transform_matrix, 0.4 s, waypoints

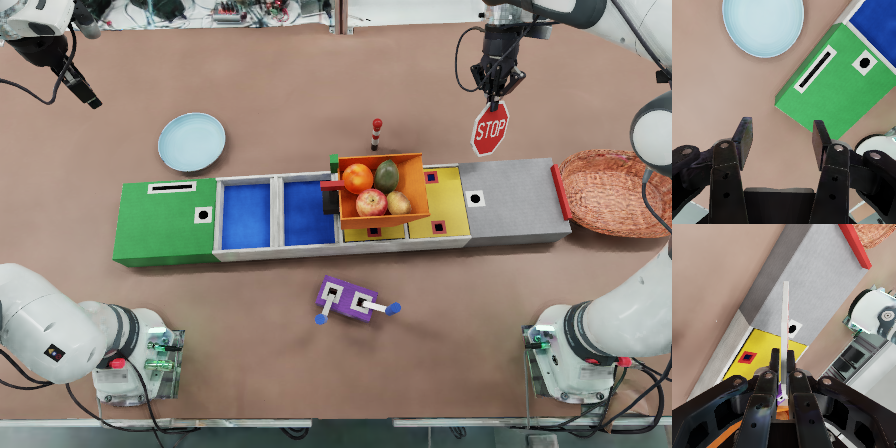R 496 -341 251, -57 -5 -82, -65 -59 49, 6. L 435 513 391, -1 -1 -100, -75 -66 1, 50. Camera -80 9 1036, 34 2 -94, -1 -100 -2
right matrix: 0.509 -0.647 -0.567 0.496 -0.807 -0.588 -0.054 -0.341 -0.298 0.485 -0.822 0.251; gripper: 0.006
left matrix: 0.656 -0.754 -0.007 0.435 -0.755 -0.656 -0.006 0.513 0.000 0.009 -1.000 0.391; gripper: 0.050

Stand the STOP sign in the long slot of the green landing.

right matrix: 0.740 -0.469 -0.482 0.522 -0.523 -0.852 0.026 -0.271 -0.423 0.233 -0.876 0.264; gripper: 0.000
left matrix: 0.686 -0.728 -0.015 0.436 -0.728 -0.685 -0.017 0.509 0.002 0.022 -1.000 0.391; gripper: 0.032
